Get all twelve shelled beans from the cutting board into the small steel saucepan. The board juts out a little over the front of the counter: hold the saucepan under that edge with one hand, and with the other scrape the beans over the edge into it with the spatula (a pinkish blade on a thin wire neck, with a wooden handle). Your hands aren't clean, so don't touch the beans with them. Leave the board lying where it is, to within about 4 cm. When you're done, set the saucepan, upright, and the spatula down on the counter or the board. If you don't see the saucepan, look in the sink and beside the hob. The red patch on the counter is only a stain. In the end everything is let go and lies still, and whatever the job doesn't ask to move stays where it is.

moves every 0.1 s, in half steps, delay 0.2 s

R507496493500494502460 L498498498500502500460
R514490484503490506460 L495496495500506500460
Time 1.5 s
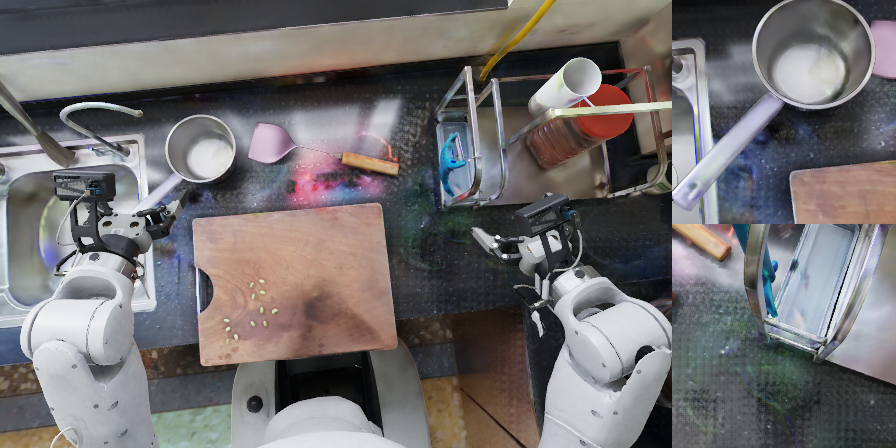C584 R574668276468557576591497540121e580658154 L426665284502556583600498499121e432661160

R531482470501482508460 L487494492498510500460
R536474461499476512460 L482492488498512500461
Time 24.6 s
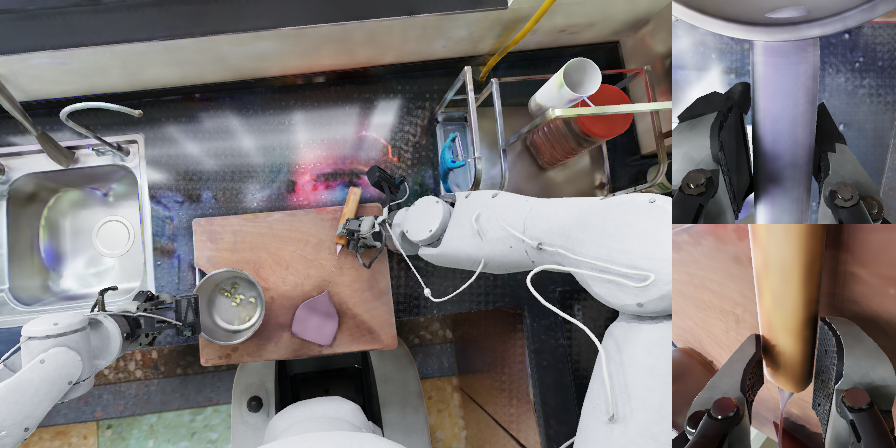C584 R508710267441581505576557469025e574586252 L425702231522596515508513401024e370604165

hold
hold
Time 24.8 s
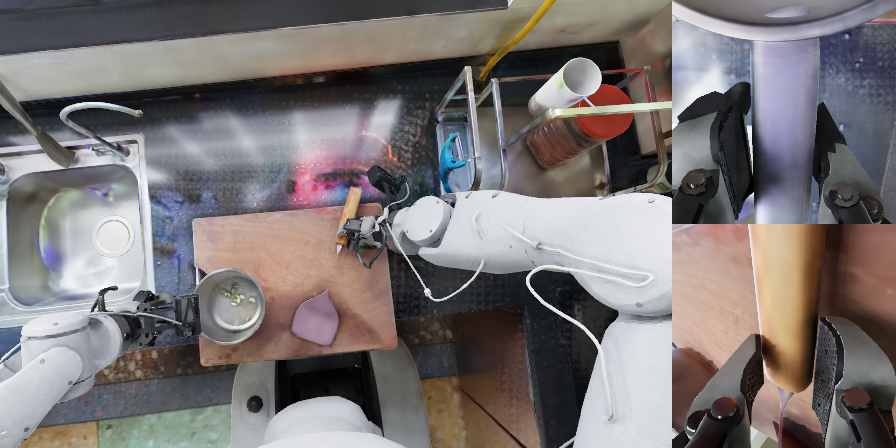C584 R507710267441581505576557469025e573586252 L425702231522597515508513401024e370604165

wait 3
R500500500500500500522 L500500500500500500527
R500500500500500500522 L500500500500500500527
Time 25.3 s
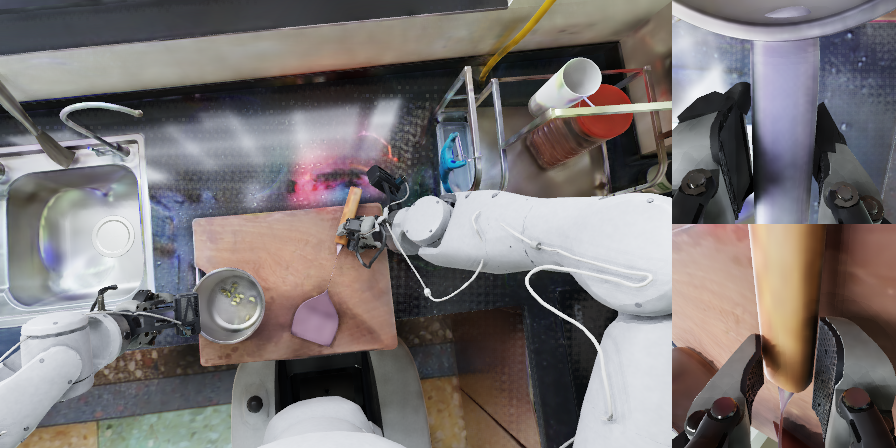C584 R507710267441581505576557469025e573586252 L425701231522596515508513401024e370604165

R500500500500500500518 L500500498500500500522
L500502498500500500506
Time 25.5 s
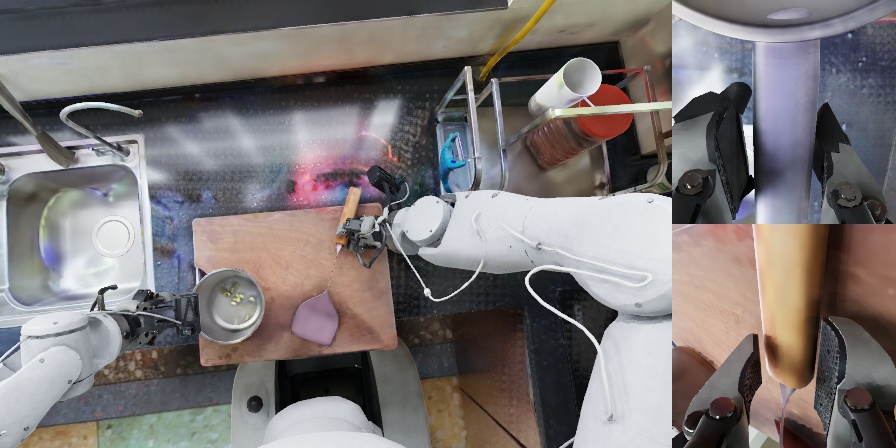C584 R507710267441581505576557469042e573586252 L425701231522596515508514401045e370604165

hold
hold
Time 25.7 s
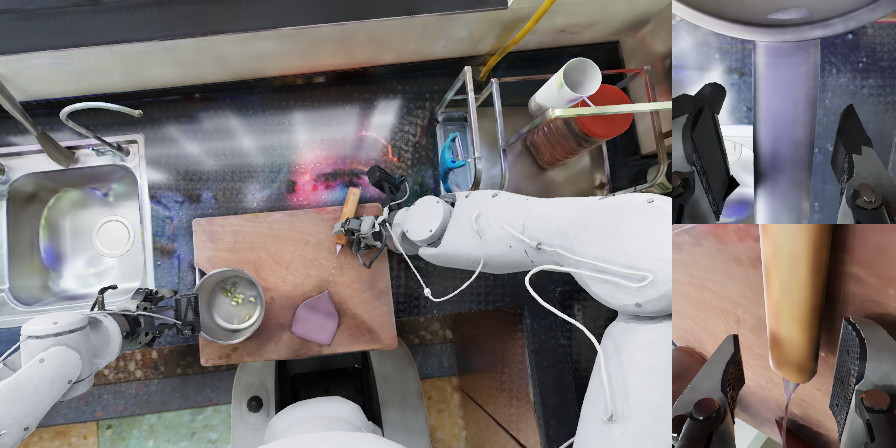C584 R507710268441581505576557469046e573586252 L425701231522596515508514401050e370604165

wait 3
R506492497 L498488498
R510484497 L496478498
R518468498 L492458501
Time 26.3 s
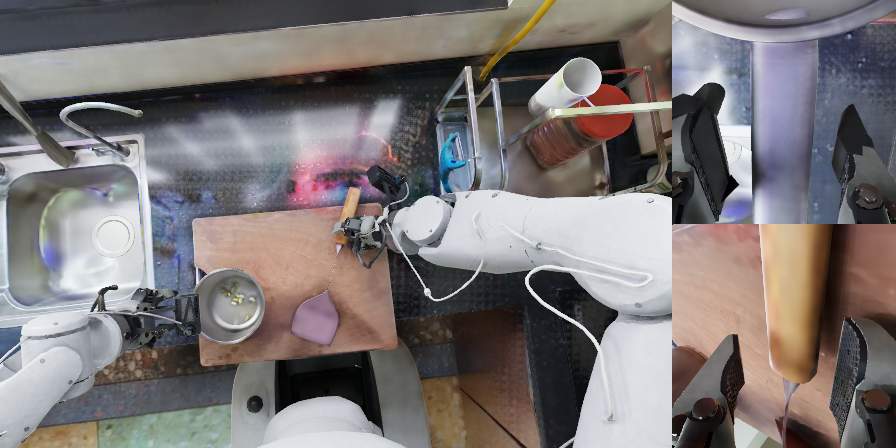C584 R508710267441581505576557469046e574585252 L425701230522597515508513401050e370603165

R524458497 L488442503
R528452499 L485434510
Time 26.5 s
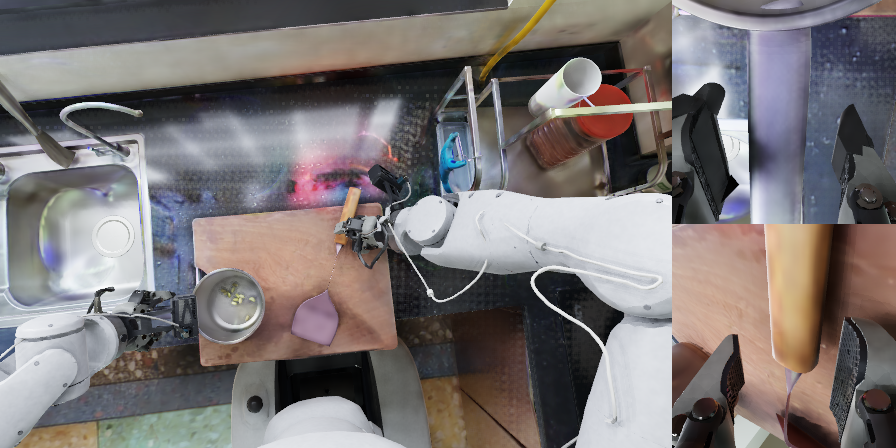C584 R509707267441581504576557469046e575583251 L425698230522597514508513401050e369599164

R528452499 L485434512
R522462499 L487448512
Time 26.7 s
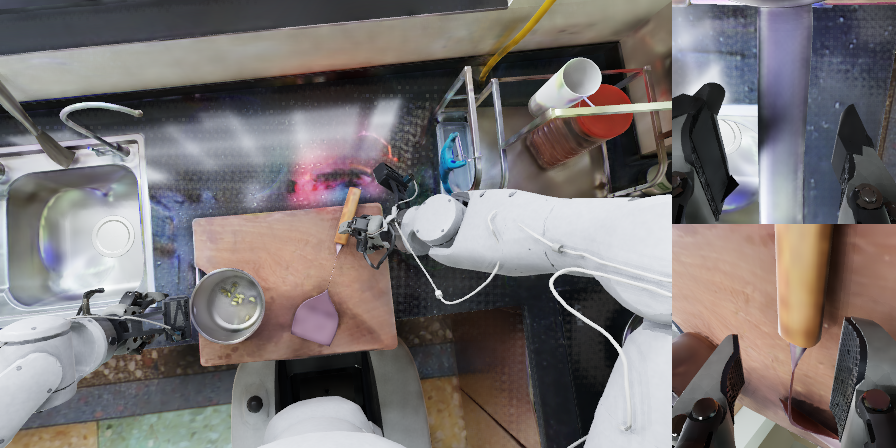C584 R511702267441581504576557469046e577578250 L423691230522597514508513401050e369593164

R516472500 L491464511
R510488497 L497482506
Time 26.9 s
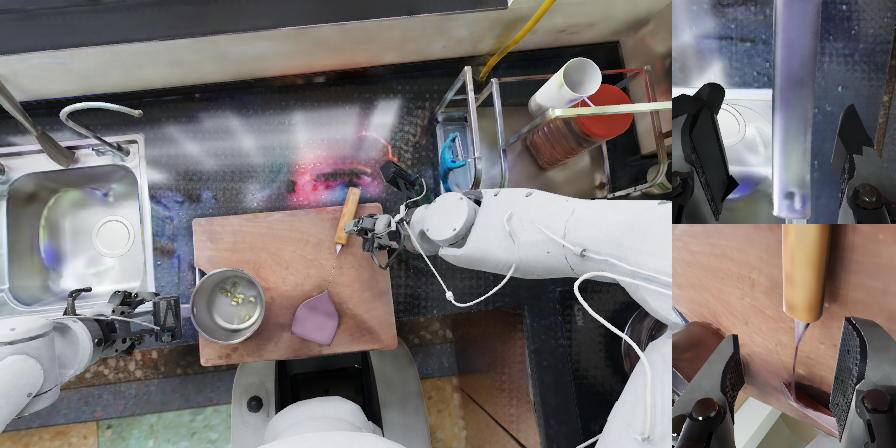C584 R514698267441581505576557469046e579575248 L422686231522597515508513401050e368589164

R504496498 L498492504
R502500496
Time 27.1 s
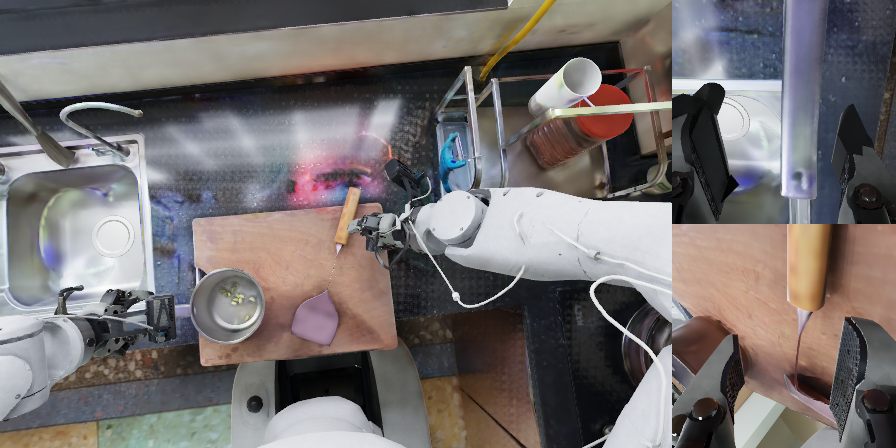C584 R514696267441581505576558469046e580573247 L421684232522597515508513401050e368587163

hold
hold
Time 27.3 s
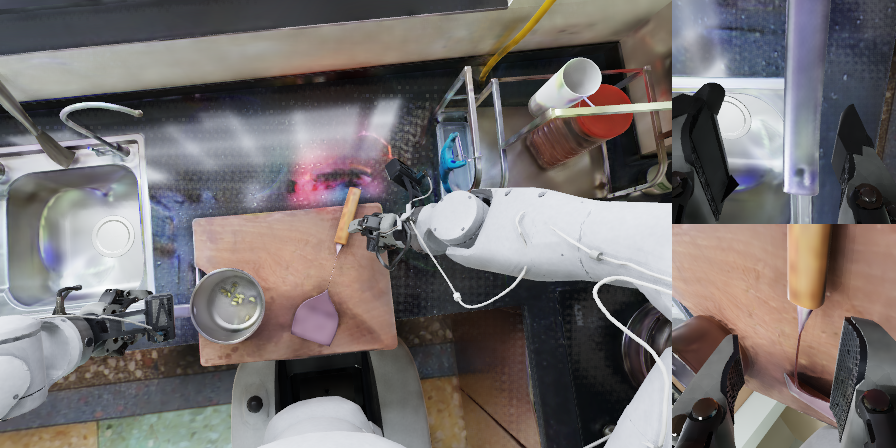C584 R514696267441581505576557469046e580573247 L421684232522597515508513401050e368587163

hold
hold
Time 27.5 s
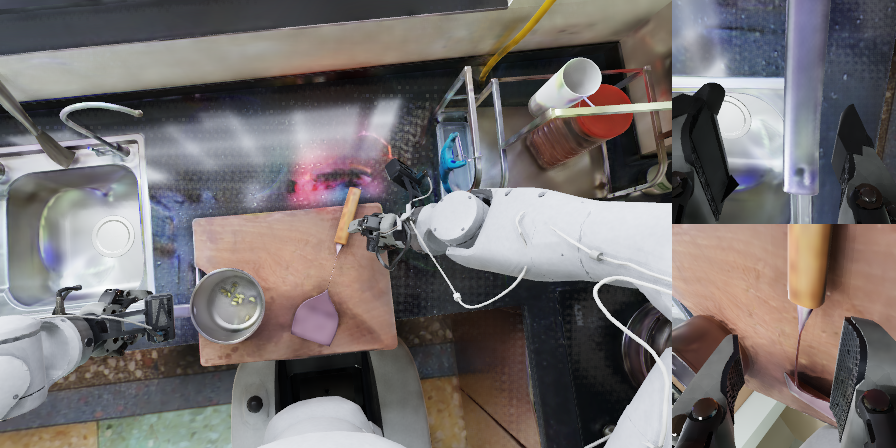C584 R514696267441581505576557469046e581573247 L421684232522597515508513401050e368587163

hold
hold
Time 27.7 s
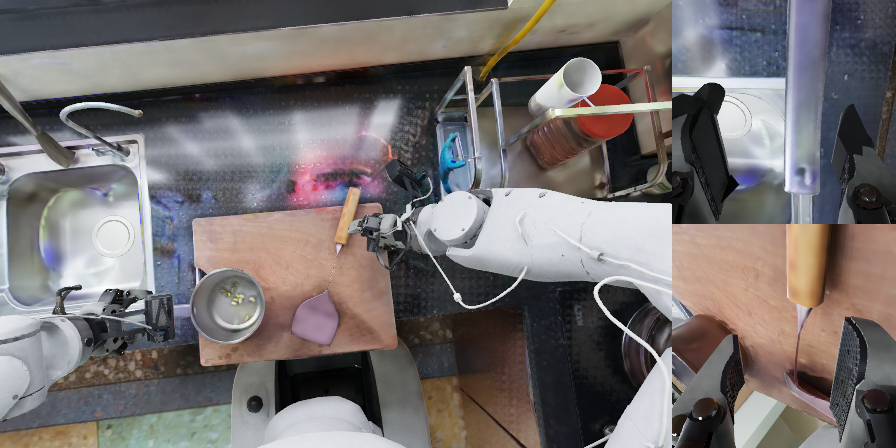C584 R515696267441581505576557469046e581573247 L421683232522596515508513401050e368587163

hold
hold
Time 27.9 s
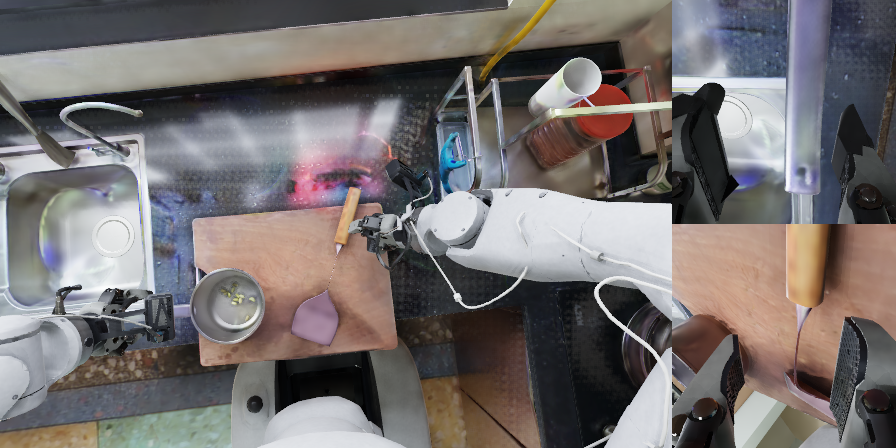C584 R515696267441581505576557469046e581573247 L421683232522596515508514401050e368587163

hold
hold
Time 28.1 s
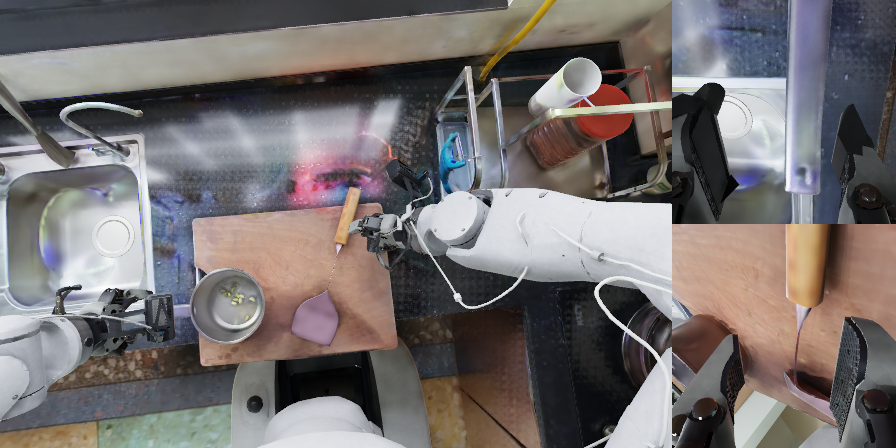C584 R515696267441581505576557469046e581573247 L421683232522596515508514401050e368587163

hold
hold
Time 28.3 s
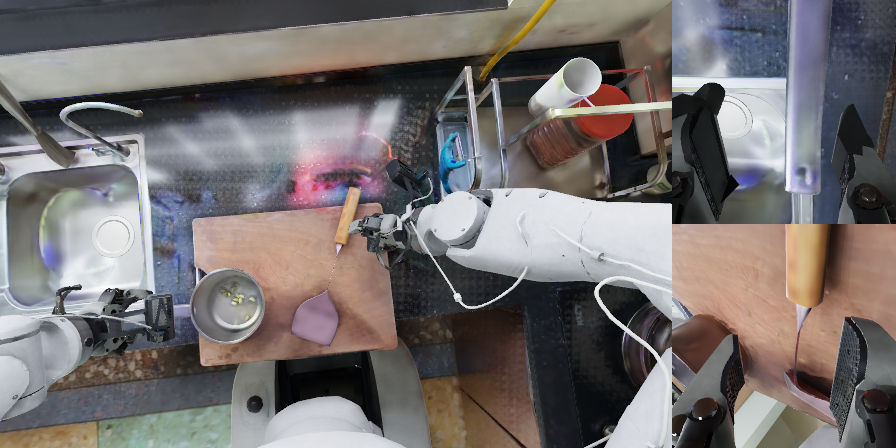C584 R515696267441581505576557469046e581573247 L421683232522596515508514401050e368587163

hold
hold
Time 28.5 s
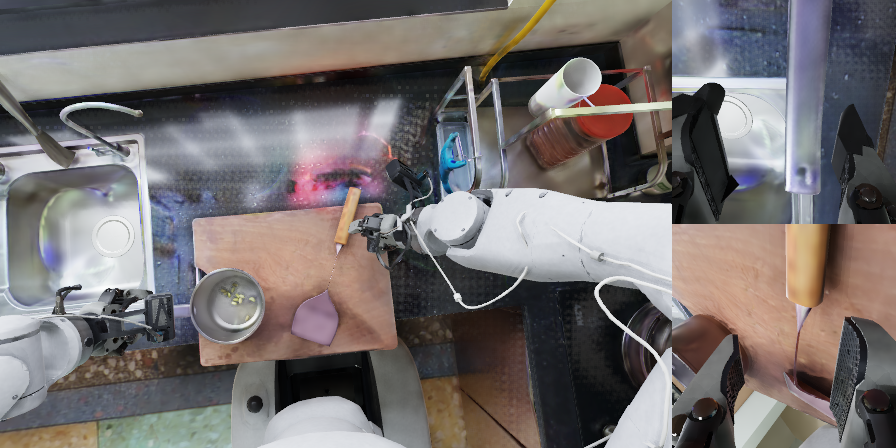C584 R515696267441581505576557469046e581573247 L421683232522596515508514401050e368587163

done
